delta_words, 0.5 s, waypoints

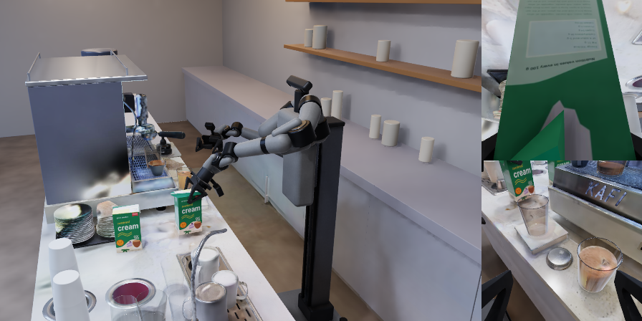R -176 704 2067, -37 28 -89, -92 0 38, 89. L -203 718 1546, -60 76 -26, 39 0 -92, 60. Base. Camera 873, 0 34 94, 100 0 0

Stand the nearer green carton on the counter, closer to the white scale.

R right 0 tipaway 0 open 1 L right 5 down 13 away 7 tipaway 1 ccw 1 close 10 B500500500
